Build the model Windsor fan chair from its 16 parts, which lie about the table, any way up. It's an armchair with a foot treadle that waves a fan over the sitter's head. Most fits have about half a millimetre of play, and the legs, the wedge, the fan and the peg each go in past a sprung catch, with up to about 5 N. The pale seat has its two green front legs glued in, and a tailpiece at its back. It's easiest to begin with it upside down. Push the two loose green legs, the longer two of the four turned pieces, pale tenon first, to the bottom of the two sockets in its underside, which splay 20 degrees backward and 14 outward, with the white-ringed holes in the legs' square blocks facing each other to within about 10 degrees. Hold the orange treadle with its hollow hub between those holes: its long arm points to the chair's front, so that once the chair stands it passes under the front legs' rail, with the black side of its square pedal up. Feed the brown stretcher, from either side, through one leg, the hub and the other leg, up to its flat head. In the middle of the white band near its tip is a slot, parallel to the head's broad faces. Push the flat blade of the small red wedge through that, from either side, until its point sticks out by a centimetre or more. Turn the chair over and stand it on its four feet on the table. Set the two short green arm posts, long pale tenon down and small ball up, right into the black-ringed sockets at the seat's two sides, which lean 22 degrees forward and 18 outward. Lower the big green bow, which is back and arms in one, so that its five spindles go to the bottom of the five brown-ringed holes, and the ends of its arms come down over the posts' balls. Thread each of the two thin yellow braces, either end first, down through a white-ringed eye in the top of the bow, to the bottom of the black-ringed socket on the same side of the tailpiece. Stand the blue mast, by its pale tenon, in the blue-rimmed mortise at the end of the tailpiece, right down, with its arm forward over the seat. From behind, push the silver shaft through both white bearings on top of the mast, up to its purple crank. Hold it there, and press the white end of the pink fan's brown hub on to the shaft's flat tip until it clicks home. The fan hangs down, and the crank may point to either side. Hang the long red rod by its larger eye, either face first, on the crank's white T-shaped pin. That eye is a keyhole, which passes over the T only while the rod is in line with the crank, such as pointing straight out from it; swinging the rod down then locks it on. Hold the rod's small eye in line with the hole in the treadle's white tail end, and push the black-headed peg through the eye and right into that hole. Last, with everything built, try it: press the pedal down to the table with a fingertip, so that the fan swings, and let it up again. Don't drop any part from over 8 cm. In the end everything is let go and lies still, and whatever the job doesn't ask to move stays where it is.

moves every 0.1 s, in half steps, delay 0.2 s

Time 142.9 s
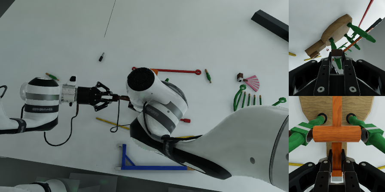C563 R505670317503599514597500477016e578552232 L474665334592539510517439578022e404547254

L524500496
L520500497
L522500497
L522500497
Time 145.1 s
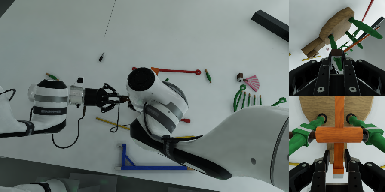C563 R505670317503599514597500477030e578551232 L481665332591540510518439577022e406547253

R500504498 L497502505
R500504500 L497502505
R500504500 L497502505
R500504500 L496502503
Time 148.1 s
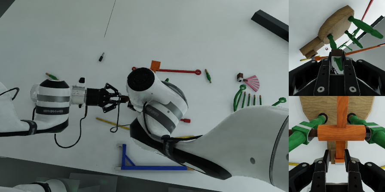C563 R505670317503599514597500477030e578552232 L484665332592539510517438577022e406548254

L537502488
L533502489
L527502494
L521502495
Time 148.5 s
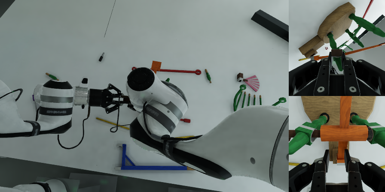C563 R505670317503599514597500477030e578552232 L487665331592539510518439577022e407548254

L517502495
L514502496
L514502496
L512502496
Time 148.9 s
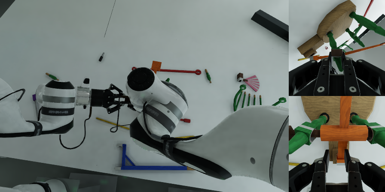C563 R505670317503599514597500477030e578552232 L488665331592538510518439577022e407548254

L512502496
L508502497
hold
hold
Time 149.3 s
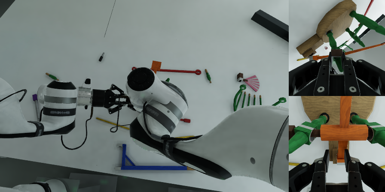C563 R505670317503599514597500477030e578552232 L490665330592539510517439577022e408548254

L496502499
L496502499
R500496498 L496502499
R500490498 L496502499
R499476496 L496502499
R499462494 L496500499
R504442489498502500500 L496500499
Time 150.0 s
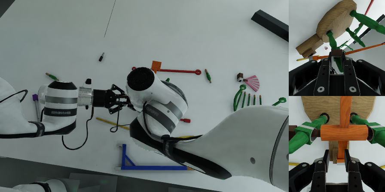C563 R505670317503599513597500477030e578552232 L490665330592539510518439577022e408548254

R510426484496504503500 L496500499
R527416480489512506500 L496500499
R543412479483520509500 L496500499
R564422482478528512507 L496500499
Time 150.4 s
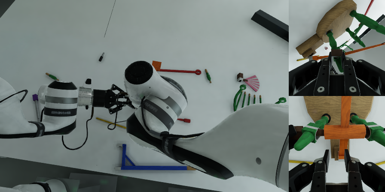C563 R504665317503599511597500475030e579551231 L490665330592539510518439577022e408548254

R577434488476534514507 L496500499
R582450491474536516509 L496500499
R581460489475538518500 L496500499
R577468488477540520505
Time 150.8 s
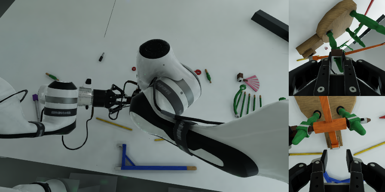C563 R509655315499600500593501463037e582549227 L490665330591539510518439577022e408548254

R577472486477540520500
R578480484479542522505
R580486479479542522500 L497500496
R581494477481544521500 L497500496
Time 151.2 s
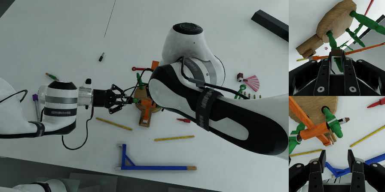C563 R520651315486598486581503442043e587548226 L490665330591539510518439577022e408548254

R583498475481544523500
R581504473483544523500
R580508471485544523500
R580514471488546524500
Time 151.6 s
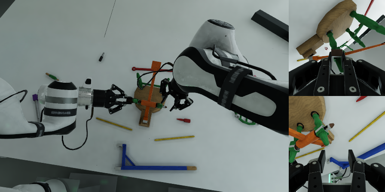C563 R529650316471593479566504425044e591547225 L490665330591539510518439577022e408548254

R578518471488546524500
R579526473492548524500
R577532476494550523500
R575540478496550523500
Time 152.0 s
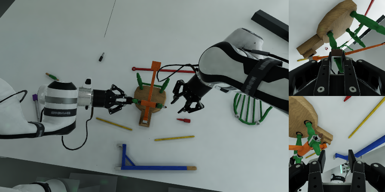C563 R539653315454586478547503412044e594546222 L490665330591540510518439577022e408548254

R575544476495550521500
R577548476497552521500
R575552476497552521500
R575556476499552520500
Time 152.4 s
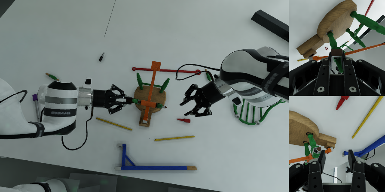C563 R548659314439578486525502403044e597545221 L490665330591540510518439577022e408548254

R575560474499552518500
R559544474500538510500
R551546476501532508500
R540544482501528506500
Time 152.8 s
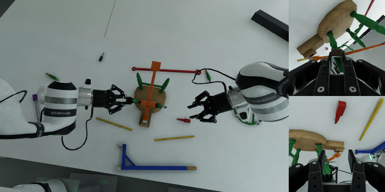C563 R557667314428569500500501400044e599545221 L490666330591540510518439577022e408548254

R536548484501528506500
R534544483500520502500
R526546484500514500500
R520544487500510498500
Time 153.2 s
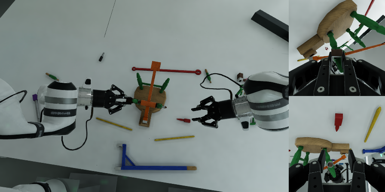C563 R560671313424564510487500401044e600545221 L490666330591540510518439577022e408548254

R515544490500510498500
R515544490499508496500
R512542488499508496500
R512534488501506496500
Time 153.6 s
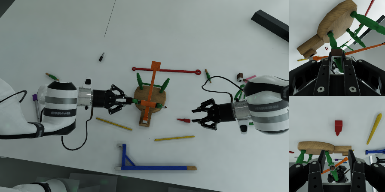C563 R561675313423563513482499402044e600546224 L490666330591540510518439577022e408548254

R510532488501504494500
R508532487501504494500
R506532487501502494500
R506530487499502494500
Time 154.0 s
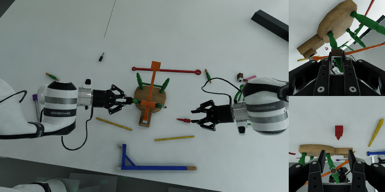C563 R561677313423562514481499402044e600547226 L490666330591540510518439577022e408548254

R506526487499502494500
R506522489499502494500
R507520491501502494500
R507518491501502494500
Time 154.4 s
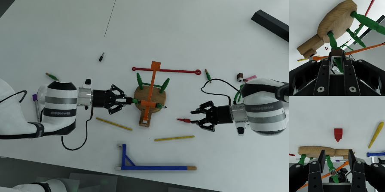C563 R561679313423562514481499402044e599547227 L490666330591540510518439577022e408548254

R509518491501502494500
R506516489499502494500
R506512489
R505506491
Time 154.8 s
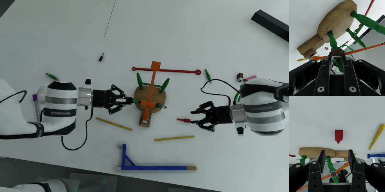C563 R561680313424563515480500402044e599547227 L490665330591540510518439577022e408548254

R503502493
hold
R502496500
R500494500
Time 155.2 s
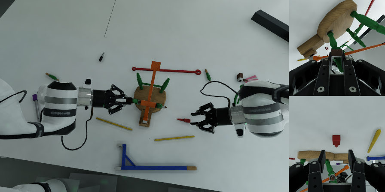C563 R562682312425565515480499402044e599547227 L490665330591540510518439577022e408548254

R500494502
R500494500
R500494500
R500494500
R500494500
R500494500
R500494500
R500494500
R500494500
R500496500
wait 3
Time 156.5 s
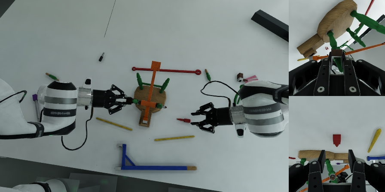C563 R562681312425564515480500402044e599547227 L490665330591539510518439577022e408548254

hold
R498506498
R496510499
R490518502
R488526502
R488528504
R491534506
R491540507
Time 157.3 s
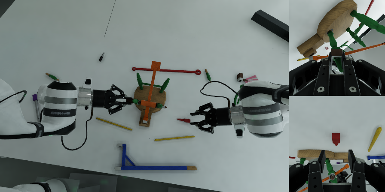C563 R561681312425564515480499402044e599547227 L490665330591539510518439577022e408548254

R491542507
R491544507
R491542509
R494538511
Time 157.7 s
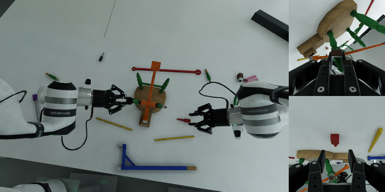C563 R559682312424563516479500402044e599547228 L490665330591539510518439577022e408548254

R494536513
R494532513
R494530515
R496530515
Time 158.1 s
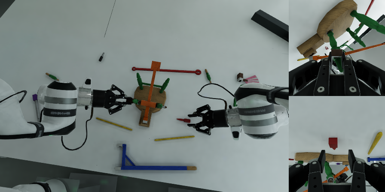C563 R559684311424563516479499402044e598548229 L490665330591539510518439577022e408548254

R496528515
R496528515
R496528515
R496526515
R498522511
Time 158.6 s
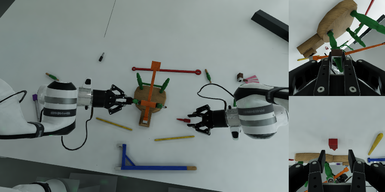C563 R558685311424564516479500402044e598548230 L490665330591539510518439577022e408548254

R499514508
R501506504
R502496502
R504492499
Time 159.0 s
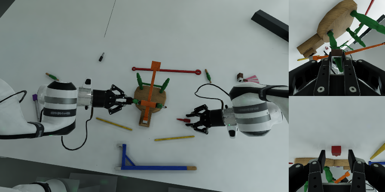C563 R558689313425565514480499402044e597550234 L490665330591539510518439577022e408548254

R504490497
R503490495
R501490496
R501490496
